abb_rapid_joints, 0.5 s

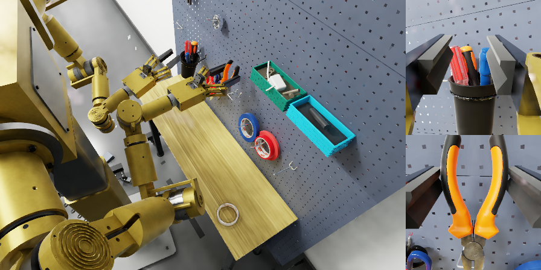R joints -59 102 29 -91 -58 75 62, 541 31 394, 98 21 -2, 21 -98 0, 58. L joints 70 93 0 -75 73 124 -86, 411 272 332, 92 37 16, 39 -90 -17, 32. Camera 198 -560 984, 22 54 -82, 93 -38 0
T_ROB_R: MoveAbsJ [-59.4,101.9,29.3,-91.3,-57.7,75.1,62.0], vmax, fine, tool0;
T_ROB_R: g_MoveTo 57.9;
T_ROB_L: MoveAbsJ [70.0,92.7,0.2,-74.7,73.4,123.8,-86.5], vmax, fine, tool0;
T_ROB_L: g_MoveTo 32.4;

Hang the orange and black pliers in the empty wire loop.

T_ROB_R: MoveAbsJ [-58.9,98.6,26.3,-82.4,-67.6,66.6,76.7], vmax, fine, tool0;
T_ROB_R: g_MoveTo 15.5;
T_ROB_L: g_MoveTo 33.6;
